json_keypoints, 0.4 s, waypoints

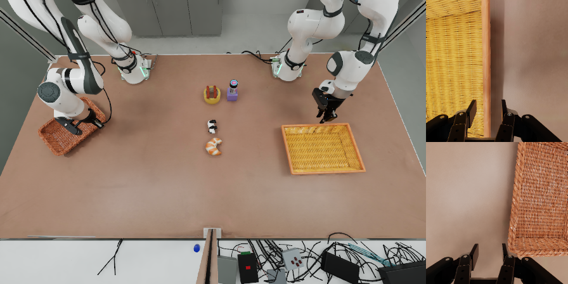R 425 -609 120, -12 -18 -98, -60 -77 21, 41. L 396 620 101, 27 3 -96, -96 -3 -27, 43. Camera 822 25 938, -33 -1 -94, 0 100 -1
{"right": {"points": [438.8, -587.6, 237.3, 443.0, -585.4, 113.5, 406.5, -632.9, 126.7]}, "left": {"points": [363.3, 615.9, 216.6, 365.8, 619.0, 92.6, 425.9, 620.7, 109.7]}}

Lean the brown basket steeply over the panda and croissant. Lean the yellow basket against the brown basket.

{"right": {"points": [484.4, -656.1, 229.6, 482.9, -657.1, 105.7, 444.8, -703.0, 122.0]}, "left": {"points": [357.1, 610.3, 225.5, 363.8, 610.1, 101.7, 422.6, 611.4, 120.3]}}
